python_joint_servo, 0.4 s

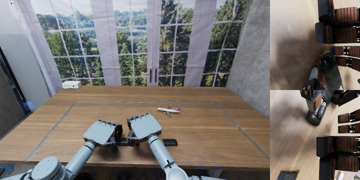R joints 141 -97 2 68 -50 -55 -85, 497 7 39, 15 8 -99, -99 2 -15, 60, tips -73 -68 112, -88 -140 119, -65 -152 116, -14 -82 62, 5 -92 53. L joints -138 -72 -15 103 37 -55 99, 485 99 8, 8 -12 -99, 100 -1 8, 39, tips -73 78 104, -80 134 114, -52 134 110, -12 82 61, 8 92 53. Torso joints 82. Base. Camera 50 0 526, 88 1 -47, 1 -100 0
right.servo_j([2.456, -1.692, 0.043, 1.181, -0.880, -0.958, -1.476])
right.gripper.move(0.060)
right.move_thumb(-0.073, -0.068, 0.112)
right.move_index(-0.088, -0.140, 0.119)
right.move_middle(-0.065, -0.152, 0.116)
right.move_ring(-0.014, -0.082, 0.062)
right.move_little(0.005, -0.092, 0.053)
left.servo_j([-2.401, -1.254, -0.253, 1.800, 0.654, -0.968, 1.729])
left.gripper.move(0.039)
left.move_thumb(-0.073, 0.078, 0.104)
left.move_index(-0.080, 0.134, 0.114)
left.move_middle(-0.052, 0.134, 0.110)
left.move_ring(-0.012, 0.082, 0.061)
left.move_little(0.008, 0.092, 0.053)
torso.move(0.082)
base.move(0.000, 0.000, 0.000)

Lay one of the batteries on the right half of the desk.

right.servo_j([2.453, -1.694, 0.038, 1.166, -0.880, -0.949, -1.465])
right.gripper.move(0.022)
right.move_thumb(-0.072, -0.077, 0.104)
right.move_index(-0.074, -0.112, 0.111)
right.move_middle(-0.052, -0.124, 0.110)
left.gripper.move(0.004)
left.move_thumb(-0.073, 0.078, 0.105)
left.move_index(-0.080, 0.133, 0.114)
